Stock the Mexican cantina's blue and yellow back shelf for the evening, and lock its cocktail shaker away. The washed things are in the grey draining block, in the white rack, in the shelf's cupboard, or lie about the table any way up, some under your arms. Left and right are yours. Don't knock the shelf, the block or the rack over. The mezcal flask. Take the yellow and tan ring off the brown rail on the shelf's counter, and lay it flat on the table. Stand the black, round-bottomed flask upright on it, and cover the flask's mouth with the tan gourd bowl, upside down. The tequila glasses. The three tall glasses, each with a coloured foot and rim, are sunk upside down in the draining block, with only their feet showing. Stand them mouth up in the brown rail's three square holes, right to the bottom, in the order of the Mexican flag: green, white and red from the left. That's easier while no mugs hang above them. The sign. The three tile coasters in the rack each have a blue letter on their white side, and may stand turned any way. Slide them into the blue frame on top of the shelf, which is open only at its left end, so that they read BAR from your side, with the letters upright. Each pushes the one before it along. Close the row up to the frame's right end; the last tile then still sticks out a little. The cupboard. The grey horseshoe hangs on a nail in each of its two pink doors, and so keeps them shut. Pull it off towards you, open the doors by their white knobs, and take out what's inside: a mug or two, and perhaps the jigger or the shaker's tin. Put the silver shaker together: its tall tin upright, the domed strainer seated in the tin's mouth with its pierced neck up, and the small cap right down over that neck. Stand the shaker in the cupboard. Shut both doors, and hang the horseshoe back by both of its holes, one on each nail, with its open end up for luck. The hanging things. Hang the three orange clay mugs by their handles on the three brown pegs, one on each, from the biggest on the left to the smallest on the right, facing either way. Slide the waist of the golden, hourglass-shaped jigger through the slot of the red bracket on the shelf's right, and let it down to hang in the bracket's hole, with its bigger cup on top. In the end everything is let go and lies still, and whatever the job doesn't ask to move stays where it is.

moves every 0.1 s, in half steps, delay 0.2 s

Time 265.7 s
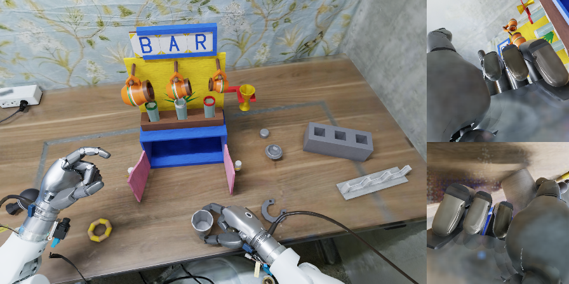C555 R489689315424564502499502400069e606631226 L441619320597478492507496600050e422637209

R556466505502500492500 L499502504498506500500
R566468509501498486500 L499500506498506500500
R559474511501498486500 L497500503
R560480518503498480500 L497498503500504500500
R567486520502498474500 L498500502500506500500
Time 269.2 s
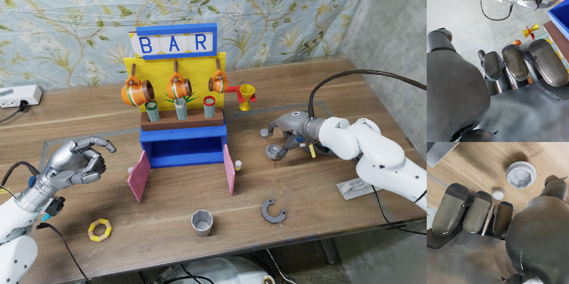C555 R547675376499600501511501401072e619607271 L440619324594482470530499595050e409628227

R504502509 Le487490503
R499500504
hold
hold
L496498501
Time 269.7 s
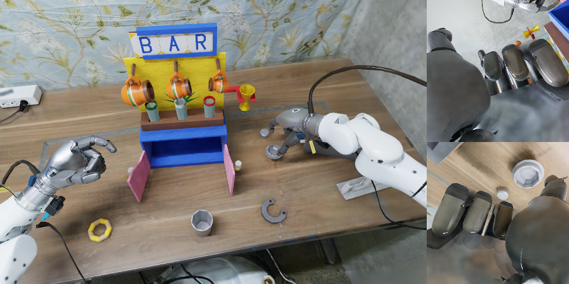C555 R547675378500600500511500401072e619608273 L441619324593482469531499595050e407627227

hold
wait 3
R500518500
R500532500
R500536498
R502530498
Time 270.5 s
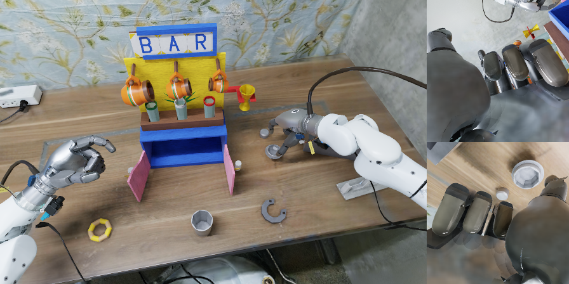C555 R547677378500600501511501401072e618608273 L440619324593481469531499595050e407627227

R502524500
R502522500
R500518500
R500514500
R500512500
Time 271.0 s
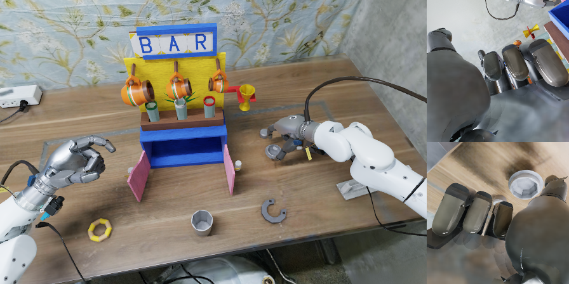C555 R547683378500600500511500401072e617611272 L440619324593481469531499595050e407627227

R500514500
R500516500
R500510500
R502504500
hold
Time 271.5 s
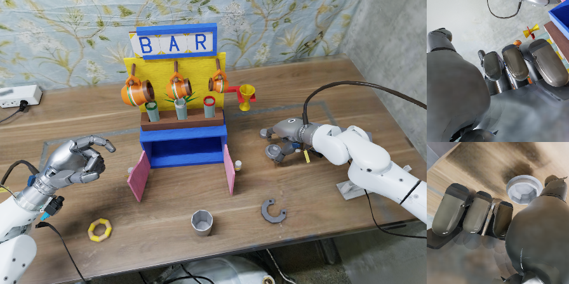C555 R547686378500600500511500401072e616612272 L440619324593481469531499595050e407627227

hold
R502500500500500500460
R502500500500500500460
R502500500500500500460
R502504498500500500460
